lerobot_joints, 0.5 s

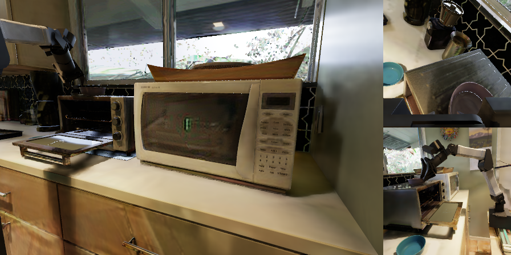R joints 29 113 124 -44 -17 -37, 456 284 294, 56 65 -52, 83 -41 38, 37. Camera -43 -606 260, 86 49 -17, 50 -87 1
{"j1.pos": 29.5, "j2.pos": 112.8, "j3.pos": 124.2, "j4.pos": -44.2, "j5.pos": -16.7, "j6.pos": -37.3, "grip.pos": 50}

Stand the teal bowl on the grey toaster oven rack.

{"j1.pos": 28.8, "j2.pos": 117.5, "j3.pos": 140.2, "j4.pos": -55.7, "j5.pos": -17.3, "j6.pos": -37.3, "grip.pos": 49}
